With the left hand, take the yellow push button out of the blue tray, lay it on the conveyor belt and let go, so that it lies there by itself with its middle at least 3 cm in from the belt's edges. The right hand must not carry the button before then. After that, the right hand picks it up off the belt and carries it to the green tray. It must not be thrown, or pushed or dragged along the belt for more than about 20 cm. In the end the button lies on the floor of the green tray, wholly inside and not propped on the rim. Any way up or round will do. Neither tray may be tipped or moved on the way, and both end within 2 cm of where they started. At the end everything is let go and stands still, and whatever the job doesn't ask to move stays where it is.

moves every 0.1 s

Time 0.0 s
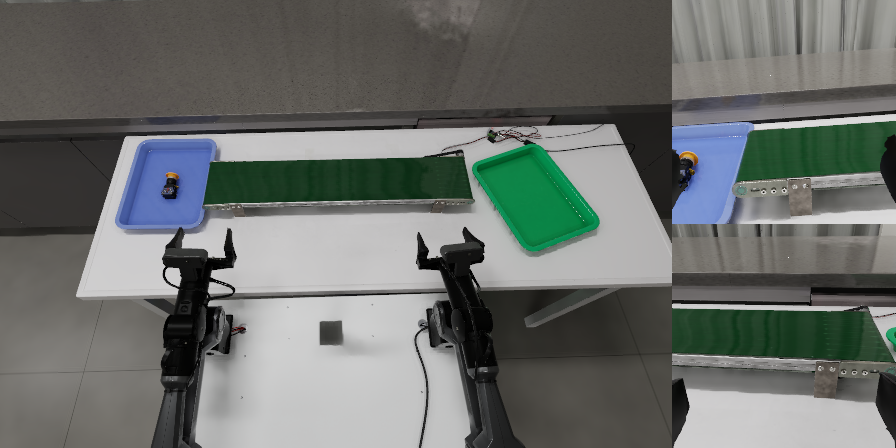C562 R558696346490518598599500511100 L424686344500507600600506499100

L496495504495498502500
L493490507490496503500
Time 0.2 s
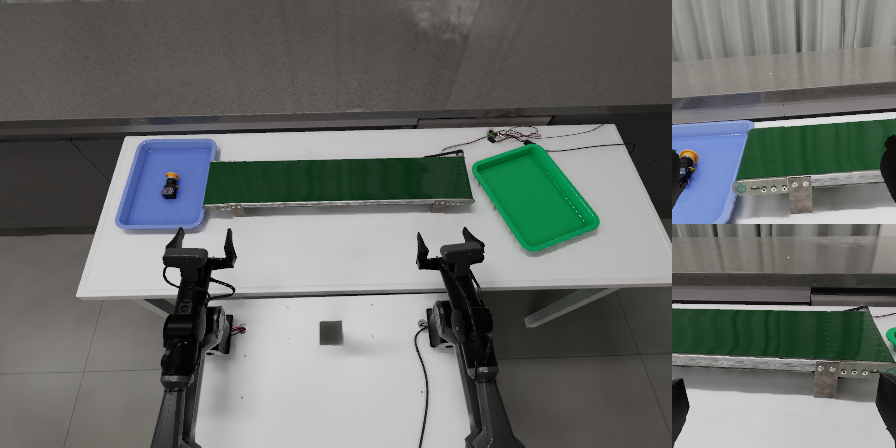C562 R558696346490518598599500511100 L423687344499510600600507500100

L488484514485493504500
L485477520482492505500
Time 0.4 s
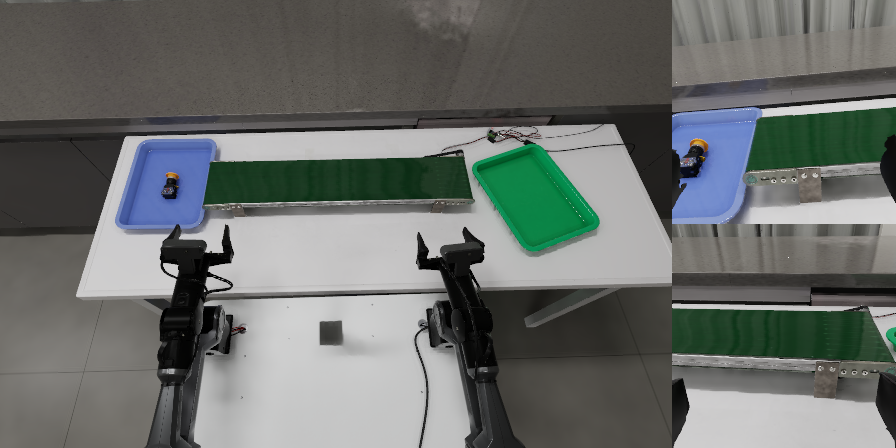C562 R558696346490518598599500511100 L421685346495519598600509503100

L482478527480492505500
L480480531479493505500
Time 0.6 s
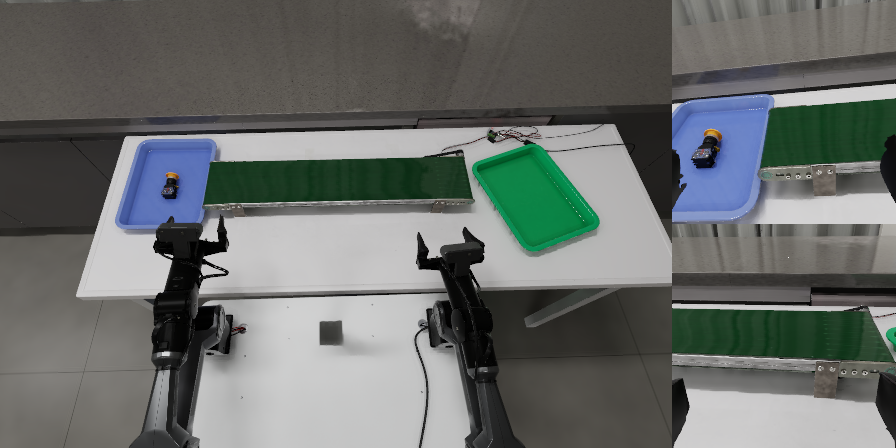C562 R558696346490518598599500511100 L418682350490530595599513506100

L477486537478494503500
L475489540478494502500
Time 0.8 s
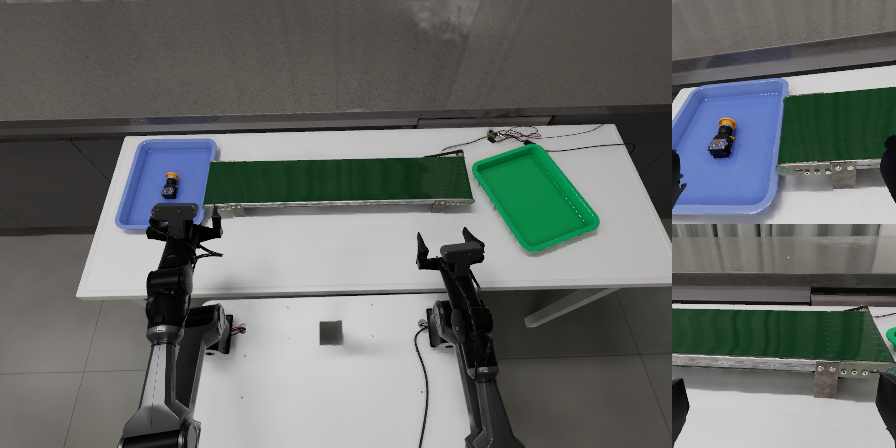C562 R558696346490518598599500511100 L414680355485542590598517508100

L472496545478496500495
L470501547478496498495
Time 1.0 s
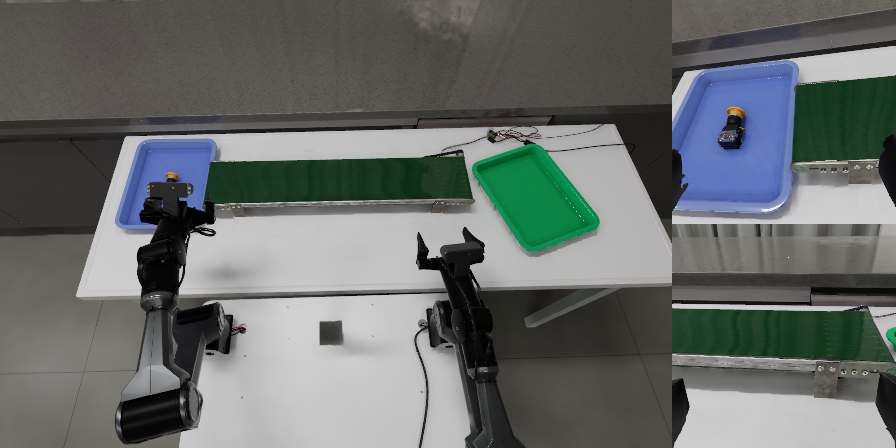C562 R558696346490518598599500511100 L409681362483553583598519508097

L465509549478497496491
L462515550478497495494
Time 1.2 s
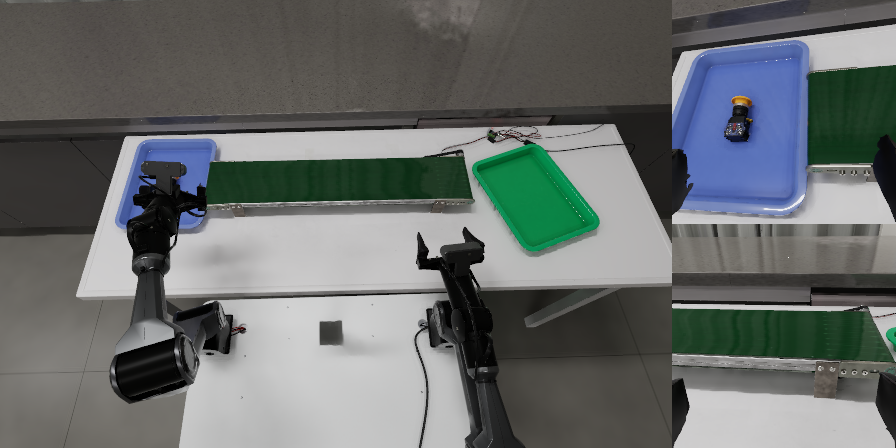C562 R558696346490518598599500511100 L403684371482565574598519507092

L458524548479498493491
L456529546480498492494
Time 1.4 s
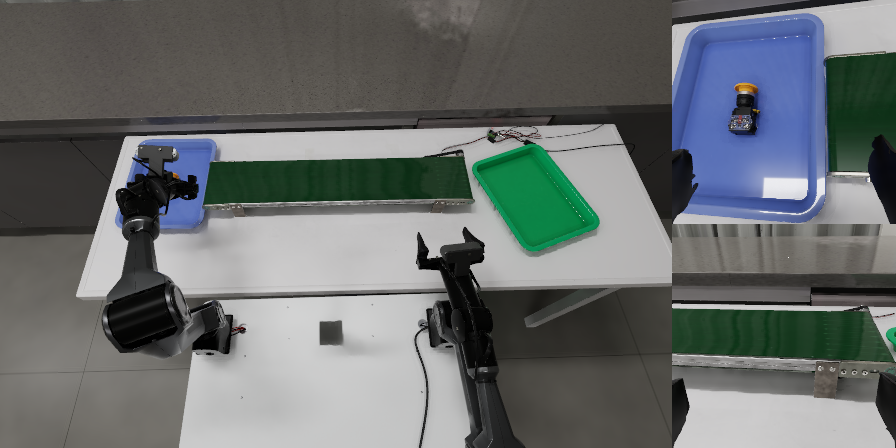C562 R558696346490518598599500511100 L396690379483575564598517506086

L456535541482499491492
L458538536483500490494
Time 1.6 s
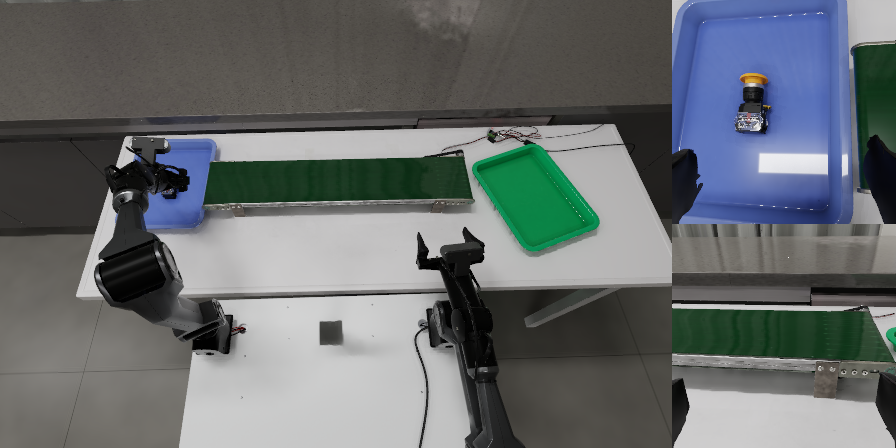C562 R558696346490518598599500511100 L387698386486583554599514505081

L462538528486500489493
L465537522488501488500
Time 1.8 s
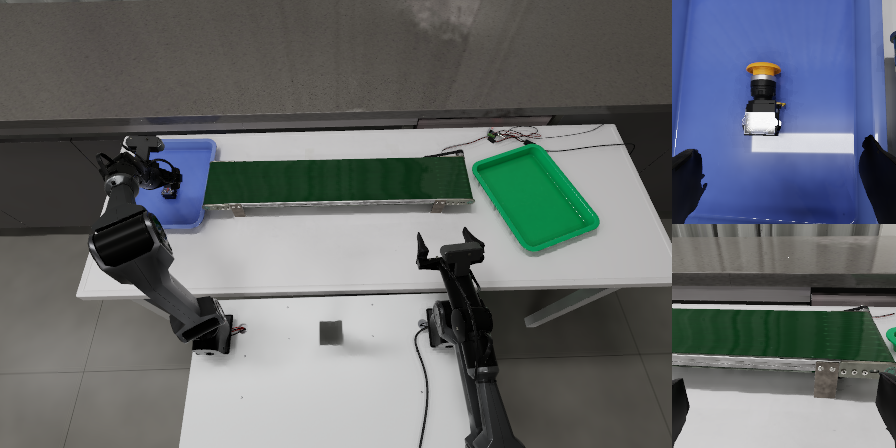C562 R558696346490518598599500511100 L380707390490588546600509504077

L474529515492501489495
L480521511494501490500
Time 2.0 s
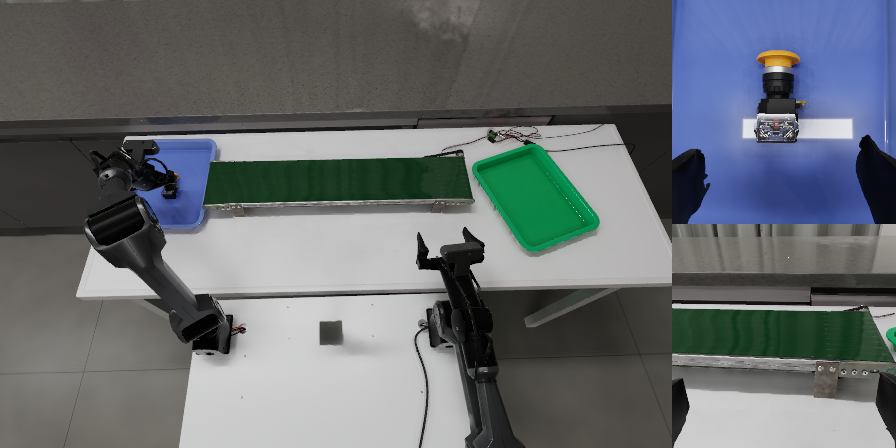C562 R558696346490518598599500511100 L374716393495591541600505503075

L492504506498500493500
L501490503500500495500
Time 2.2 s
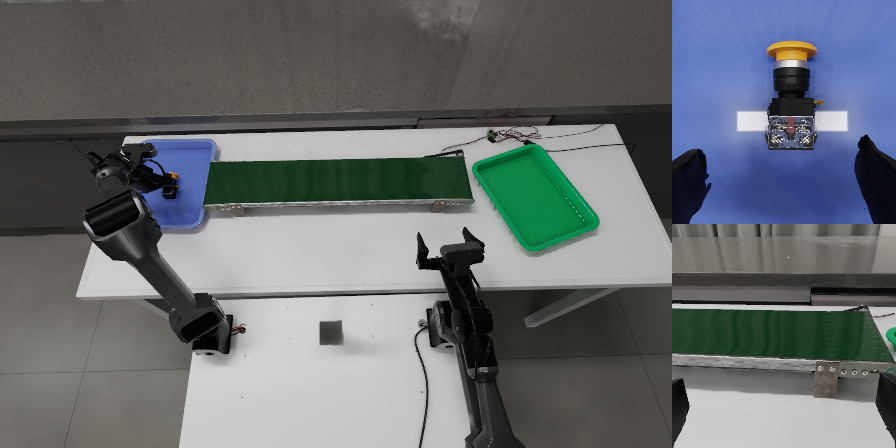C562 R558696346490518598599500511100 L371720393497592538600502503074

L507481501502500496500
L508478501503500497500
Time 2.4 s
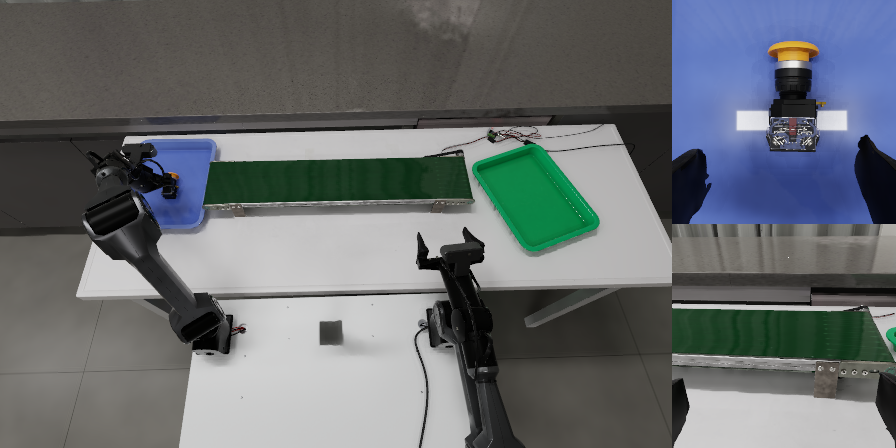C562 R558696346490518598599500511100 L371720394497593538600502503074

L508479500502500497500
L508479500502500497500
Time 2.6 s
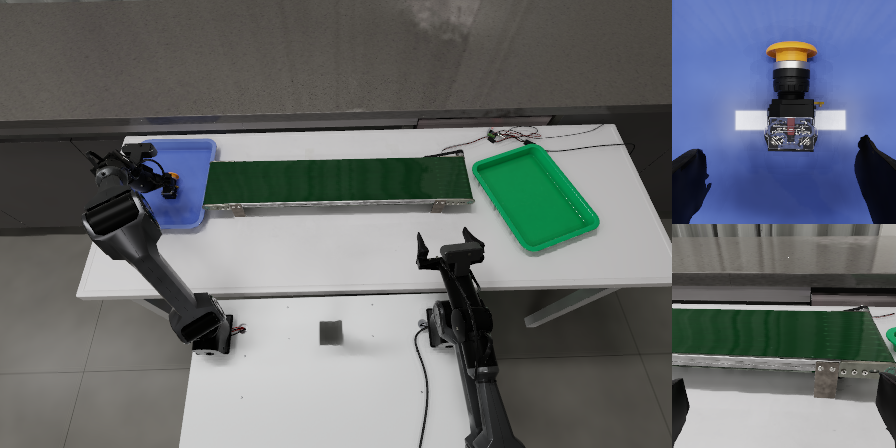C562 R558696346490518598599500511100 L372720394498593538600501503074

L507480500502500497500
L505484500502499498500
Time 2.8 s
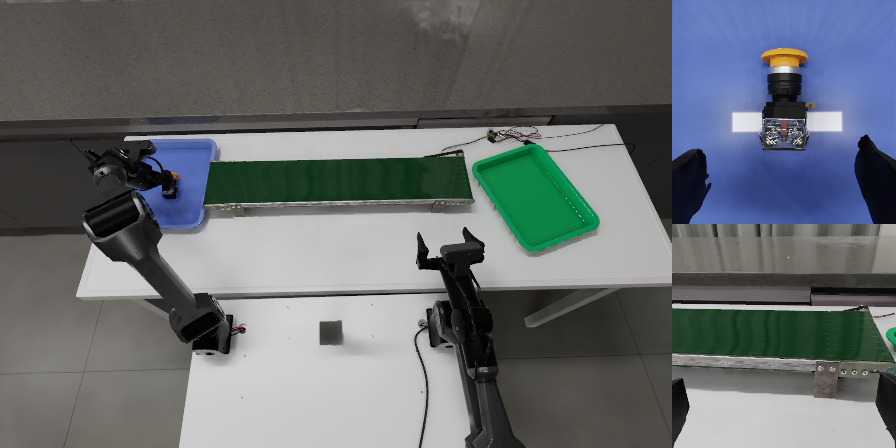C562 R558696346490518598599500511100 L373717394499592539600500502074

L503491500
L501497499
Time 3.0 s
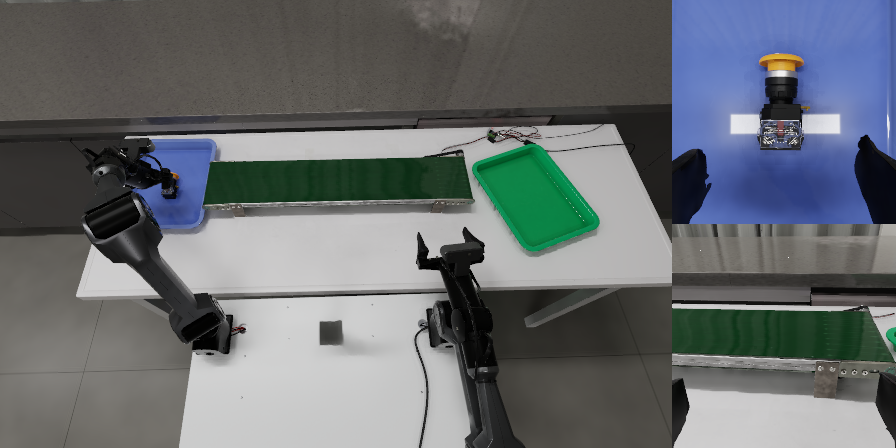C562 R558696346490518598599500511100 L373715394499592539600500503074

hold
hold
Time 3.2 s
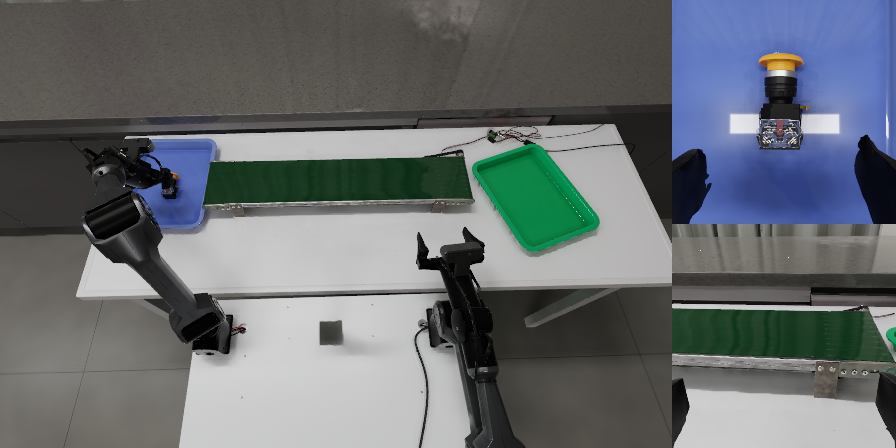C562 R558696346490518598599500511100 L373715394499592539600499503074

hold
L499511501
L499522503
L498534505
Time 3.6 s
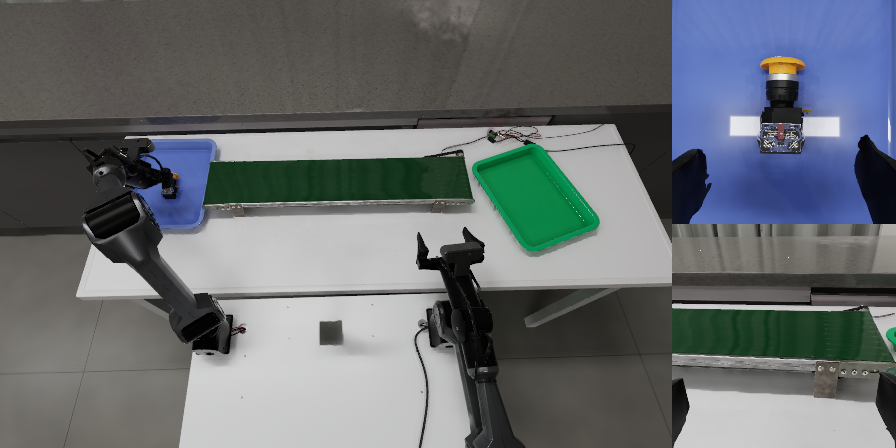C562 R558696346490518598599500511100 L373717395499591540600499504074

L499545506499502500500
L500545506
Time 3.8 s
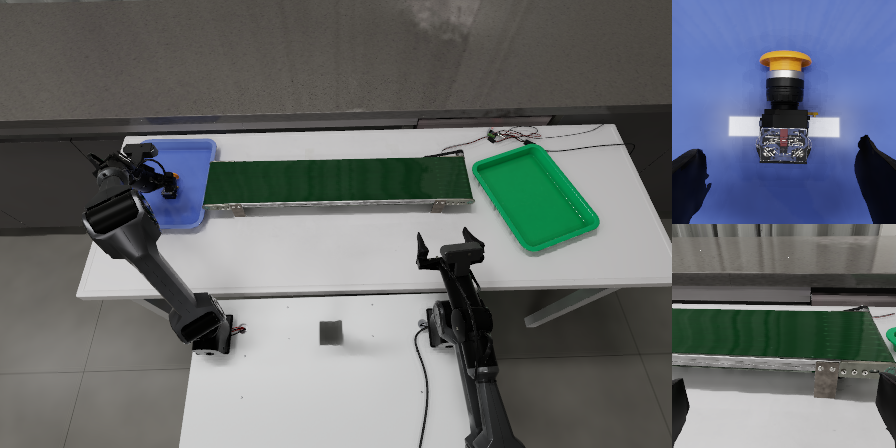C562 R558696346490518598599500511100 L372723395499592540600499504074

L501540506
L501530505
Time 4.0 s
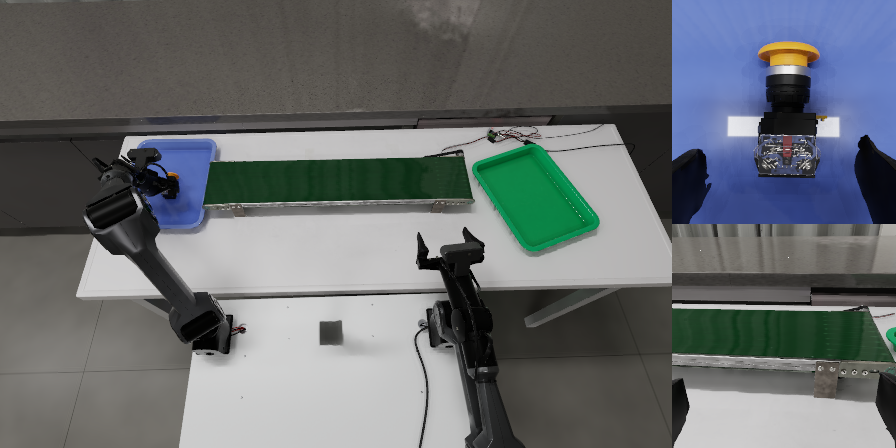C562 R558696346490518598599500511100 L372728396500592540600499504074

L502524504
L503518502
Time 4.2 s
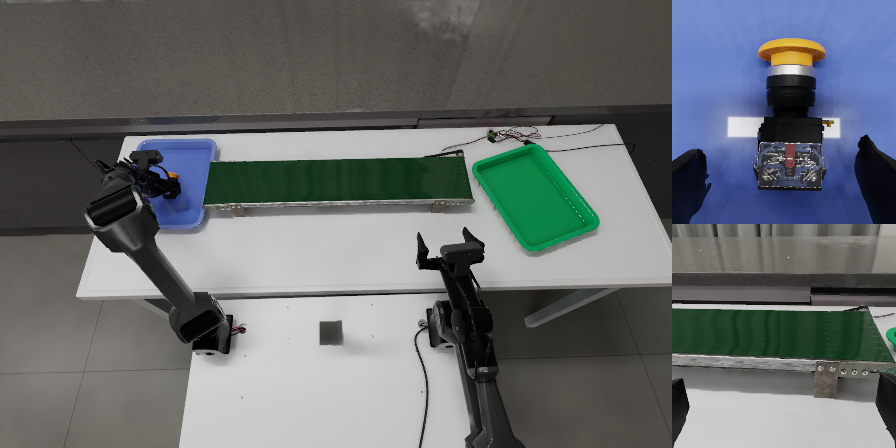C562 R558696346490518598599500511100 L371731397500591540600499504074

L504515501
L504512500499502501495
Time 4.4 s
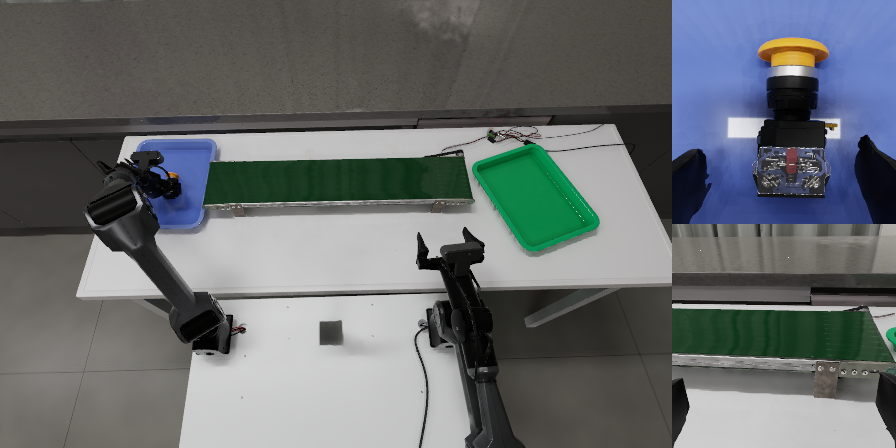C562 R558696346490518598599500511100 L371732398499591541600499504073

L504510499499502501495
L504509498
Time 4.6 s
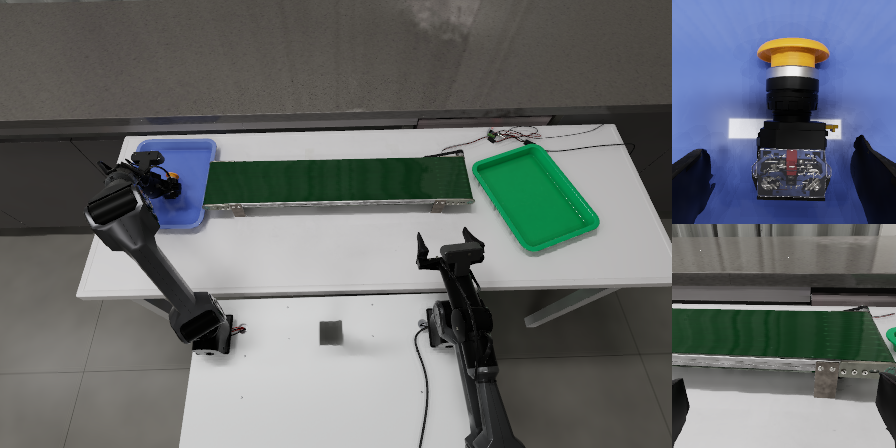C562 R558696346490518598599500511100 L371732398499591541600499504070

L505508498
L505508498
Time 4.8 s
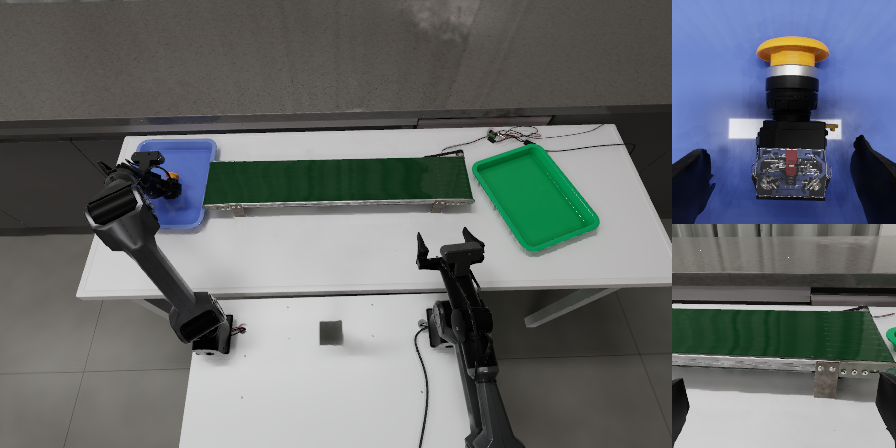C562 R558696346490518598599500511100 L372732398499591541600499504070

L504508499
L503507499499501500460
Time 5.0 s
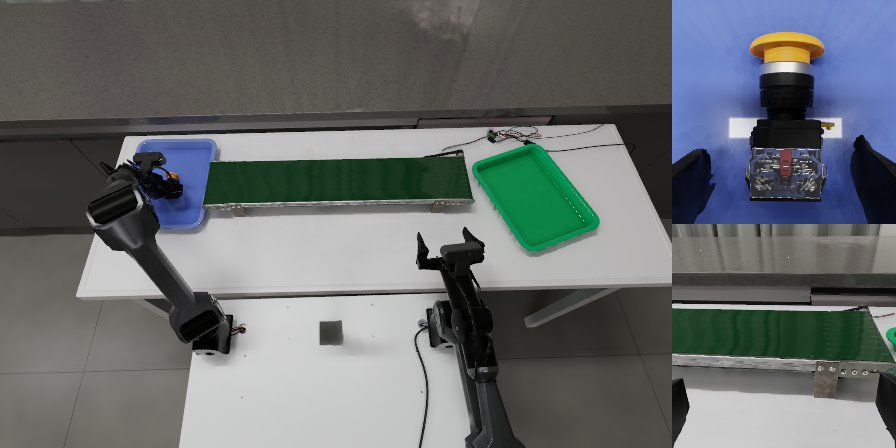C562 R558696346490518598599500511100 L372733397499591540600500503063

L502504499499500500460
L501502499499500500460
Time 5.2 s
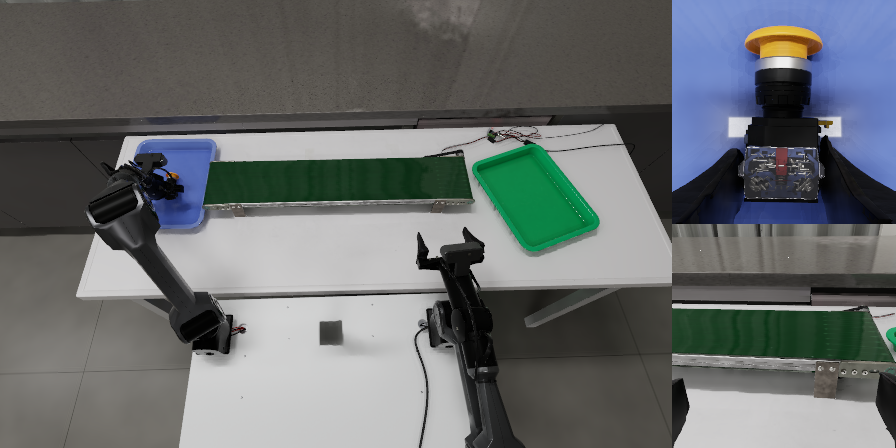C562 R558696346490518598599500511100 L372734397499592540600500503037

L500500500500500500463
L500500500500500500464
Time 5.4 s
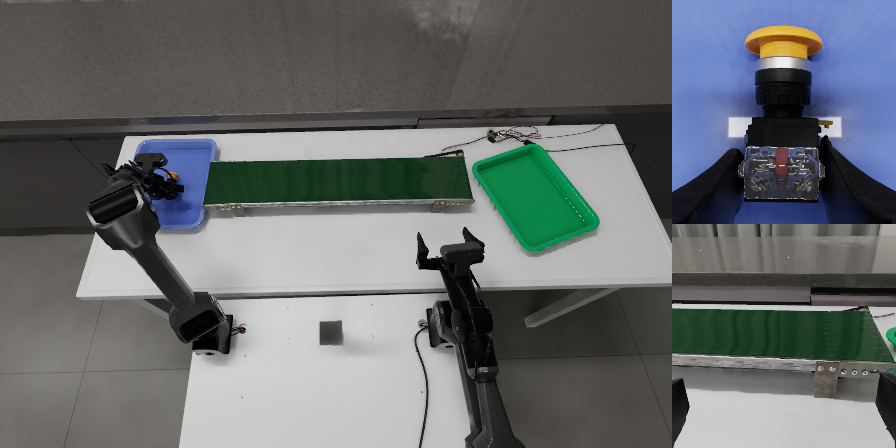C562 R558696346490518598599500511100 L372734397499592540600500503037

L500500500500500500464
L501488499
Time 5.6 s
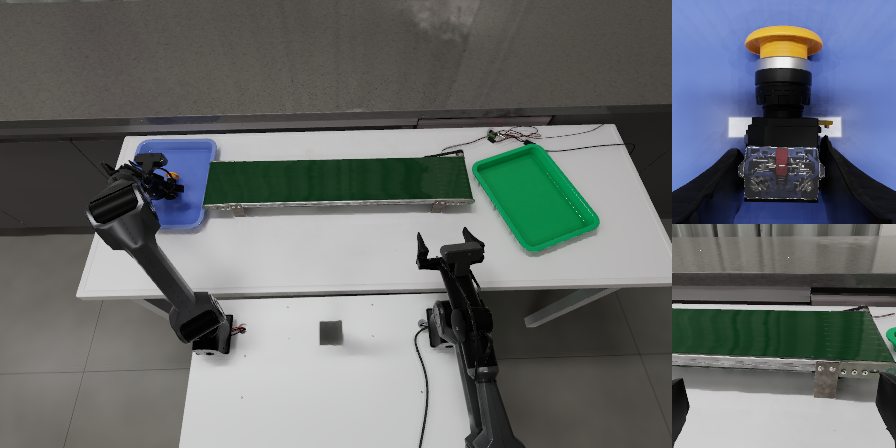C562 R558696346490518598599500511100 L372734397499592540600499503037

L501476499
L505458499
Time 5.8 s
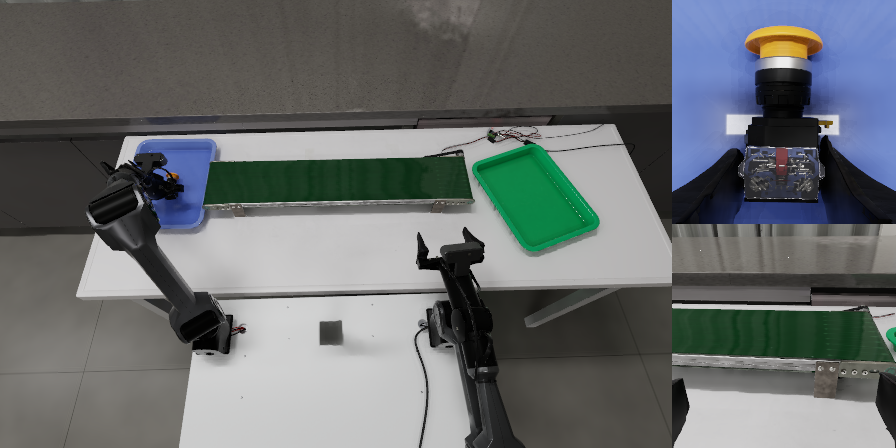C562 R558696346490518598599500511100 L373732396500592539600498503037

L506441500
L516432500
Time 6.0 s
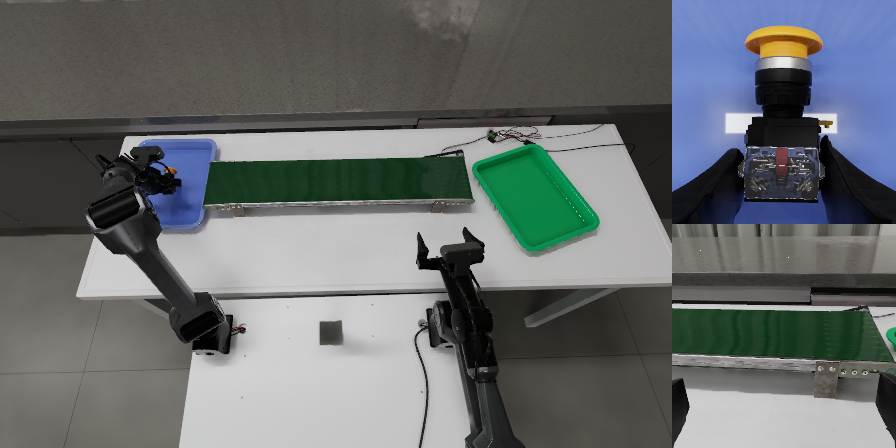C562 R558696346490518598599500511100 L375724397500592539600498503037

L526432498
L537448496
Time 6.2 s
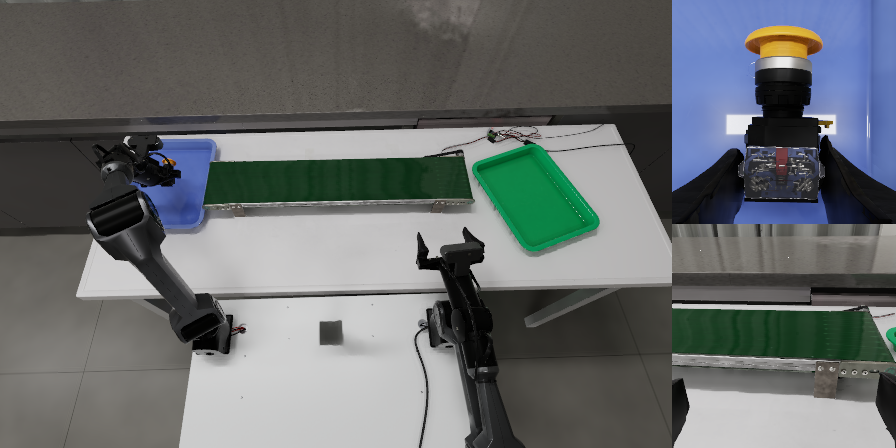C562 R558696346490518598599500511100 L379714396500592539600499503037

L543464495
L529480496
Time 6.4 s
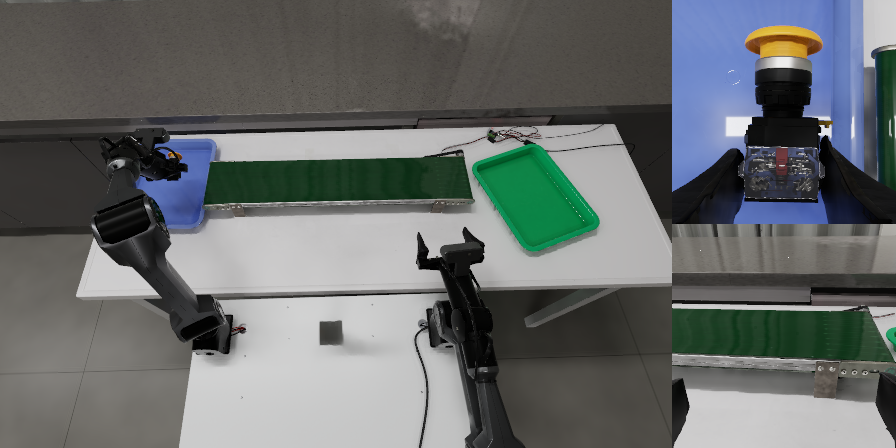C562 R558696346490518598599500511100 L386708396500592540600499502037

L514491496
L501496498
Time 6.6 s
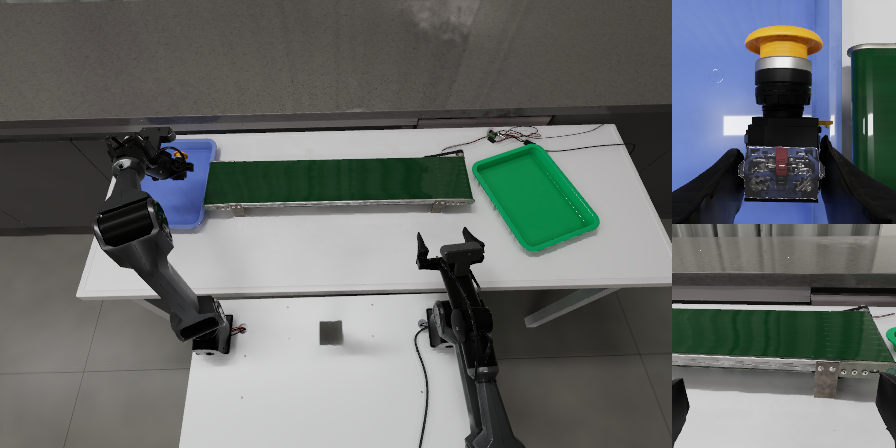C562 R558696346490518598599500511100 L389708396500592539600499502037

L497496499
L497496499
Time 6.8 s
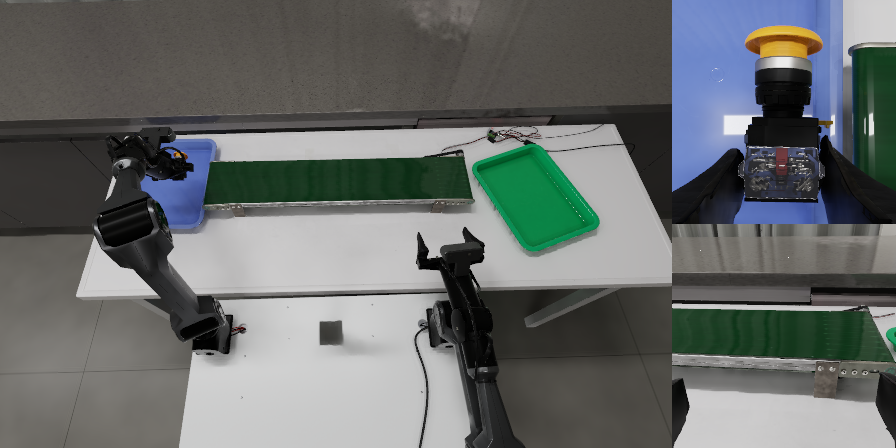C562 R558696346490518598599500511100 L389707396500592539600499502037

L497496499
L498497500
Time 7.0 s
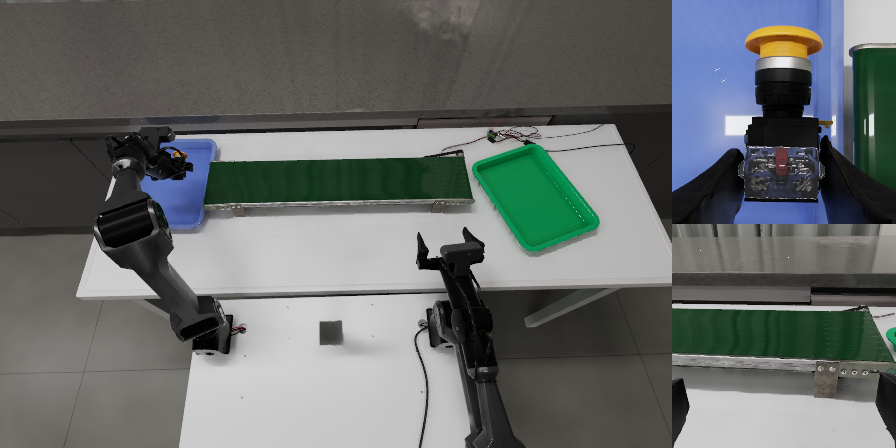C562 R558696346490518598599500511100 L389707396499592540600500502037

hold
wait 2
L516499499
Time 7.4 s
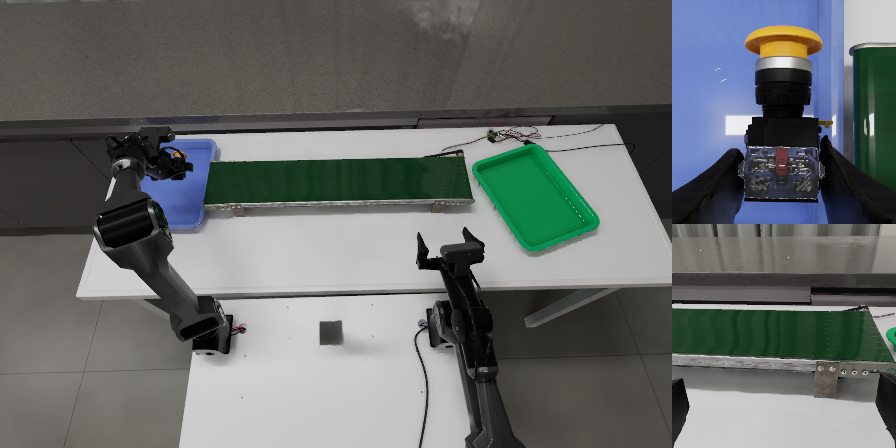C562 R558696346490518598599500511100 L389707395499592540600500503037

L533499498
L554500497
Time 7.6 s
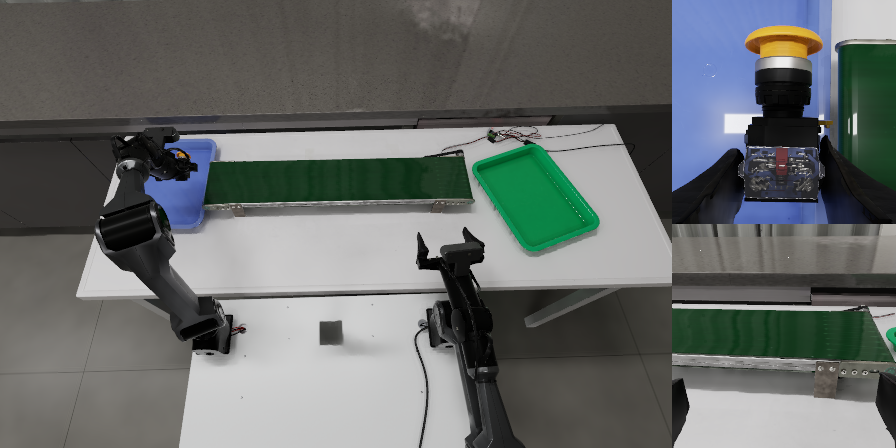C562 R558696346490518598599500511100 L394706394499592539600500503037

L566500499500501500490
L572500499
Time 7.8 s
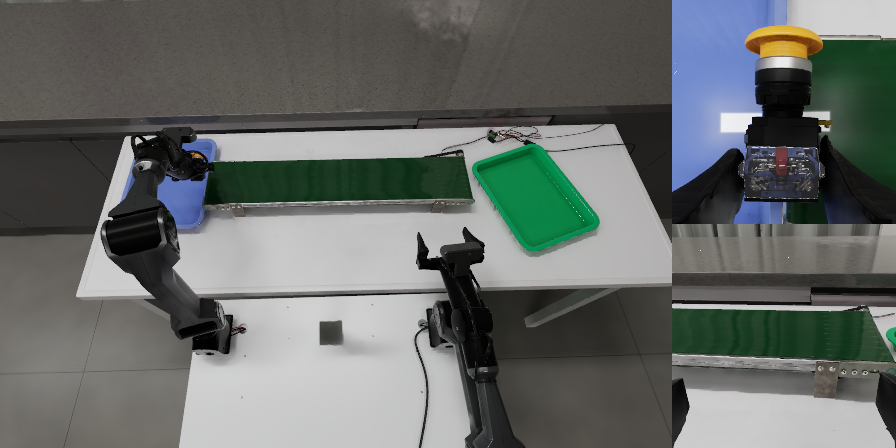C562 R558696346490518598599500511100 L406706394500592539600500502037

L573499499501501501490
L573500499
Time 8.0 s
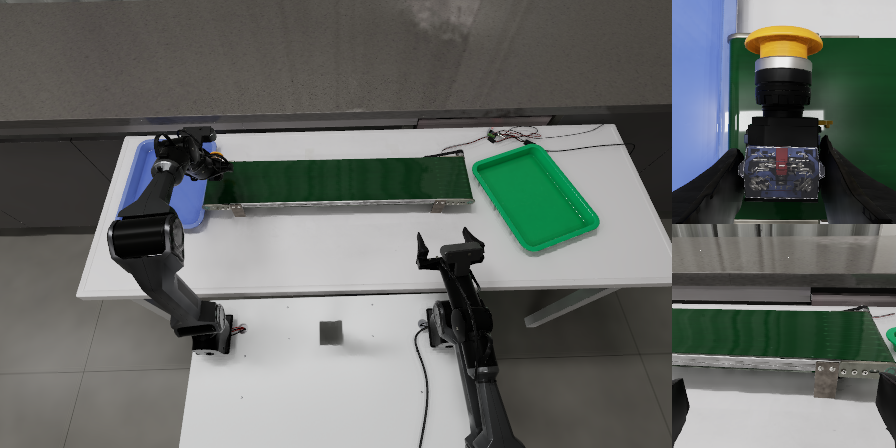C562 R558696346490518598599500511100 L418705393499592538600500502037

L573500499
L573500499
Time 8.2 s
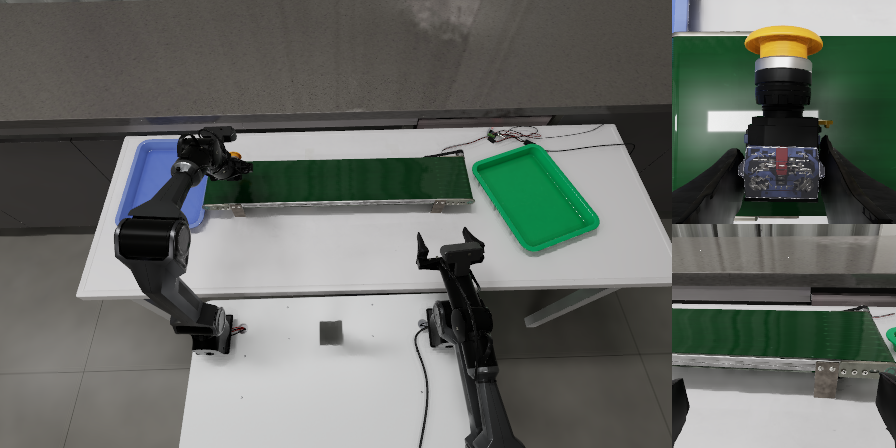C562 R558696346490518598599500511100 L431705393499592539600500502037

L573500498501501501490
L573499499
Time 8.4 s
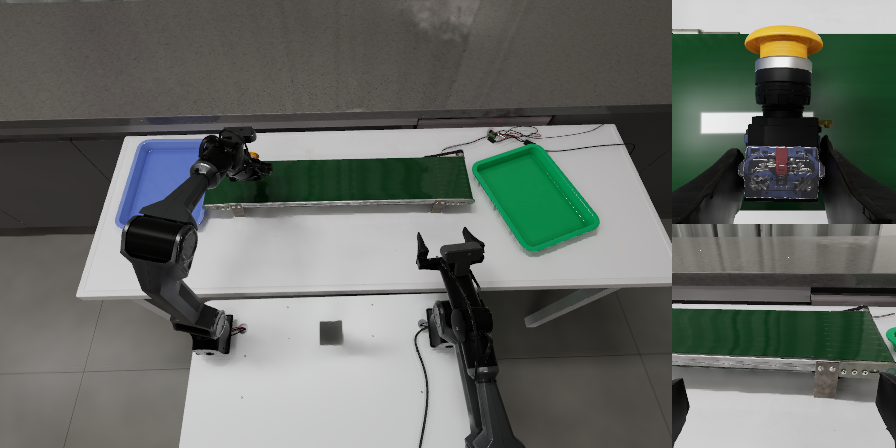C562 R558696346490518598599500511100 L443704392500592540600499502037

L573501500
L573504499
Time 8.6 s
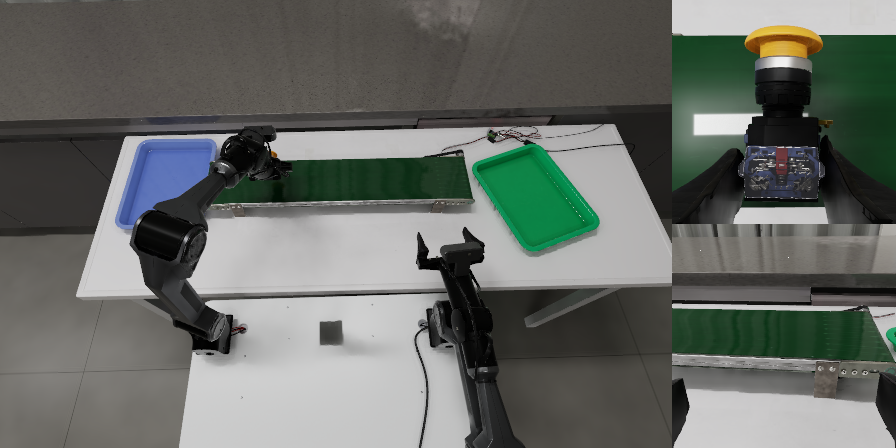C562 R558696346490518598599500511100 L456703392500592540600499502037

L572504499
L570506499500501503490
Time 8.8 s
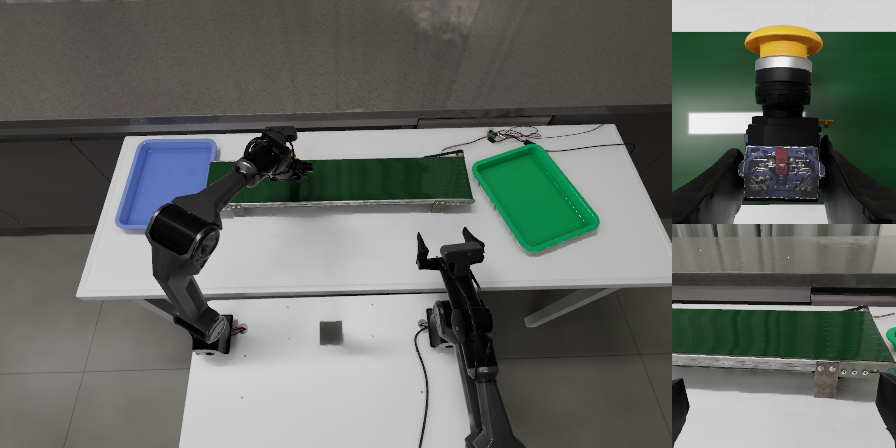C562 R558696346490518598599500511100 L468704392501592539600499502037

L568507499500501503490
L558514499501501504490
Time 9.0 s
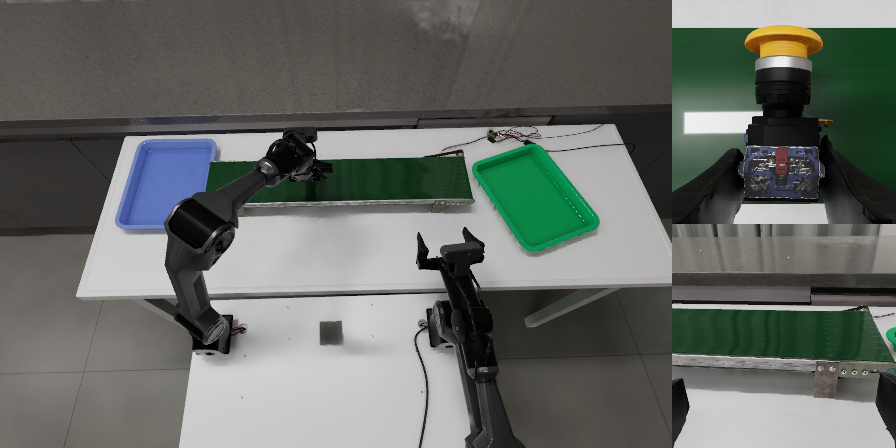C562 R558696346490518598599500511100 L480705392501592539600498501037

L549519499501501504490
L531523500501501504490
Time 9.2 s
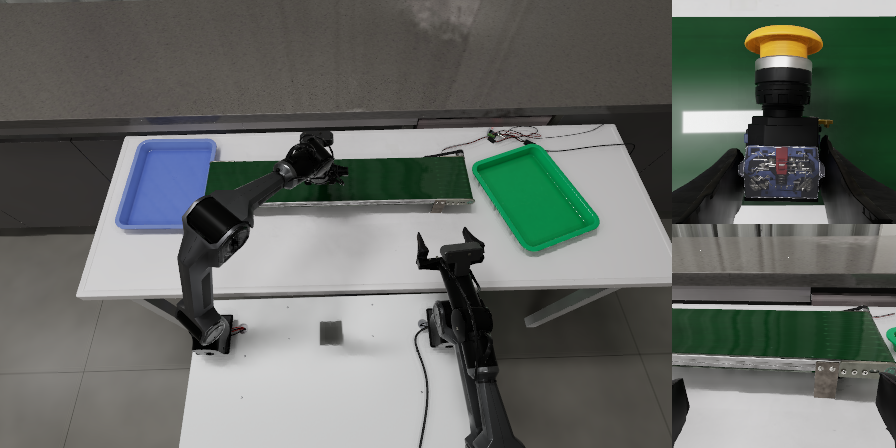C562 R558696346490518598599500511100 L488709391500592539600499501037

L516525502501501504490
L506520503502502504490
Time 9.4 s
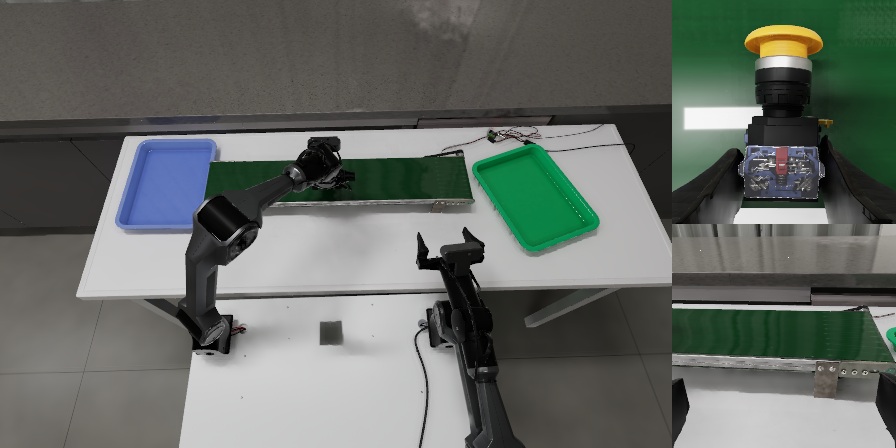C562 R558696346490518598599500511100 L491713390500593538600500502037

L501516505503502503490
L499513504503502503490
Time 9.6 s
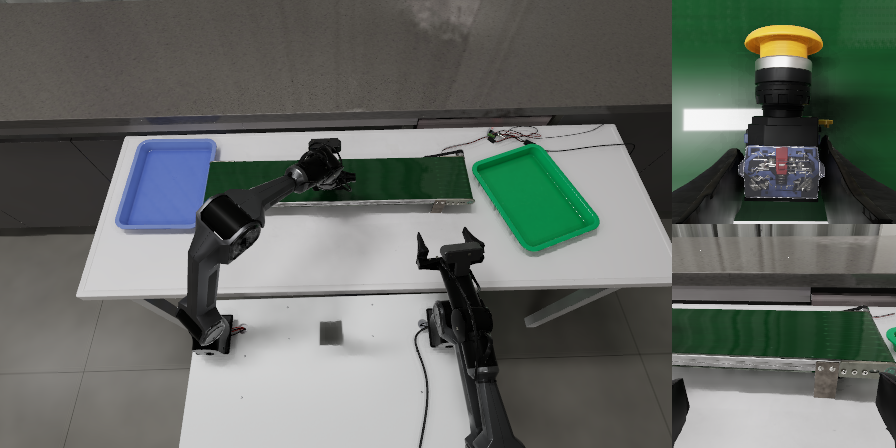C562 R558696346490518598599500511100 L491715391500592538600499502037

L498513502502502503490
L498511502502502504490
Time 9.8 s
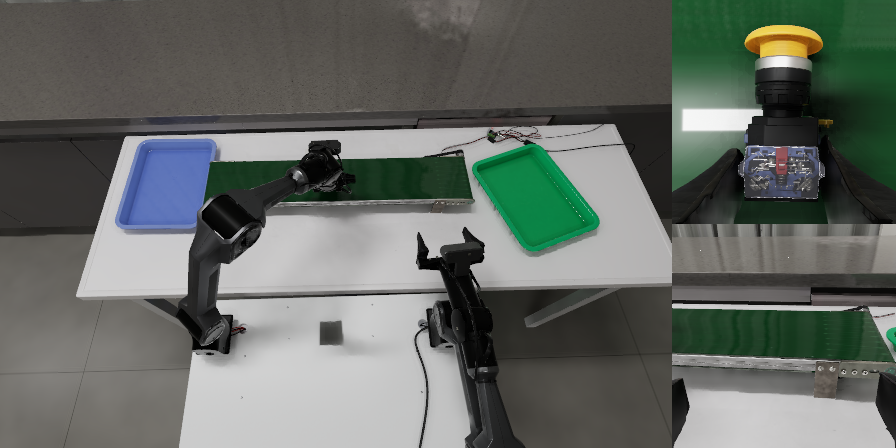C562 R558696346490518598599500511100 L491716391500592538600499503037

L498508501502503504490
L498505501502503504534
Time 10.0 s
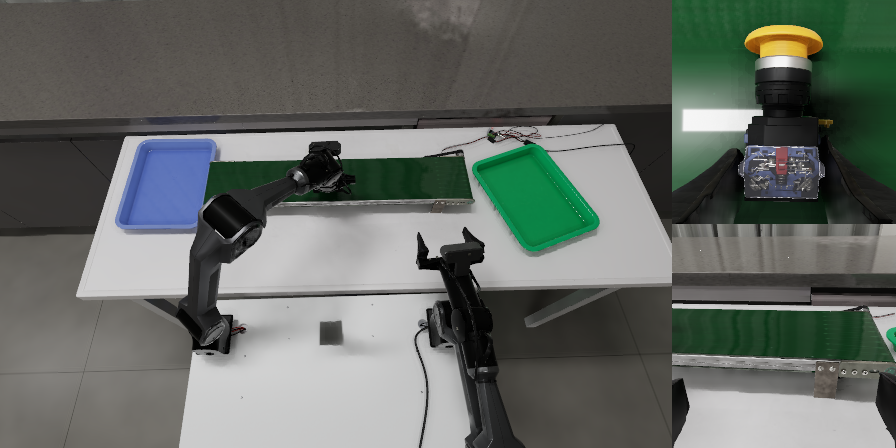C562 R558696346490518598599500511100 L491717391500592539600499503039

L498504501502503503534
L498504500502503504528
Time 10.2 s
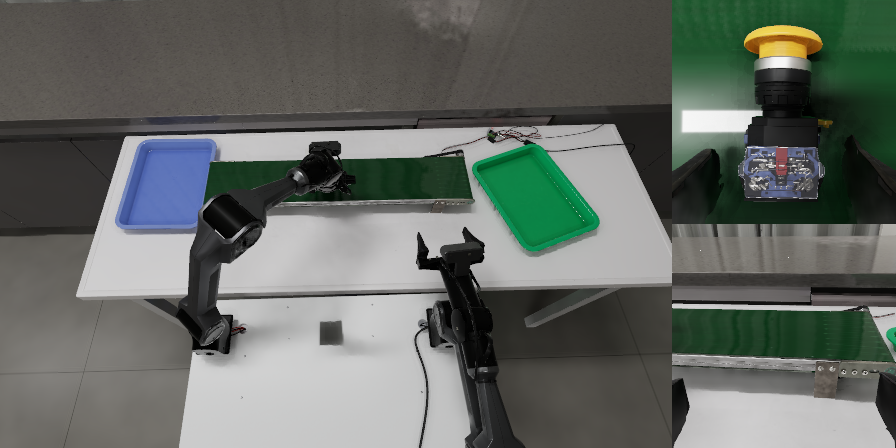C562 R558696346490518598599500511100 L491717391500592539600499503065

L497504500501503504508
L497503500501502504500
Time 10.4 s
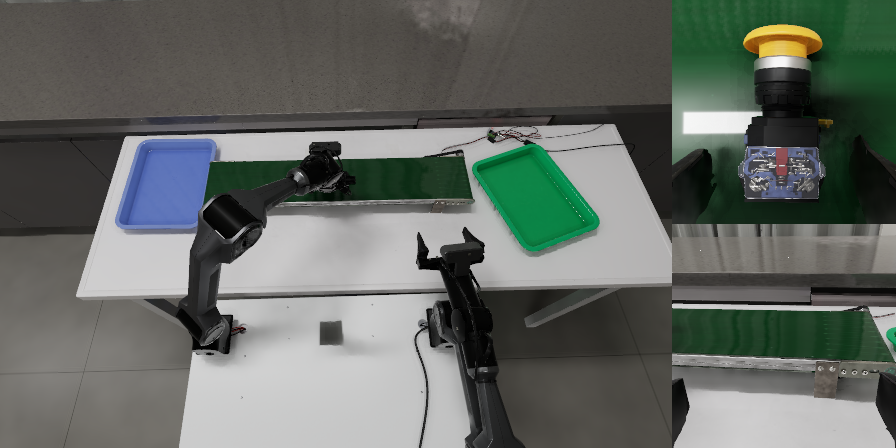C562 R558696346490518598599500511100 L491717391499592540600500502068

L498503500501502503500
L498503500
